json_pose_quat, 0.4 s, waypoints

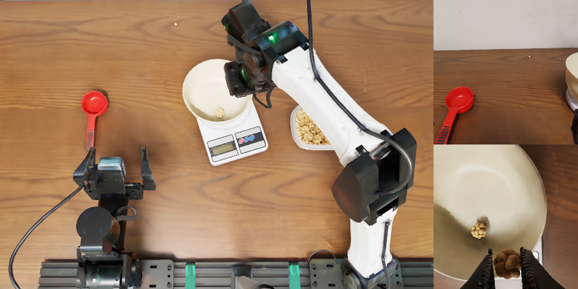R 401 -5 162, 22 15 -97, 25 -96 -9, 22. L 243 255 170, 99 2 -14, 1 -100 -3, 97. Camera 30 51 883, 31 0 -95, -1 -100 -1
{"right": {"position": [0.401, -0.005, 0.162], "rotation": [0.060, -0.984, -0.119, -0.118], "gripper": 0.022}, "left": {"position": [0.243, 0.255, 0.170], "rotation": [0.016, -0.755, 0.006, -0.656], "gripper": 0.097}}

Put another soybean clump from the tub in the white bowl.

{"right": {"position": [0.413, 0.042, 0.127], "rotation": [0.050, -0.988, -0.108, -0.101], "gripper": 0.020}}
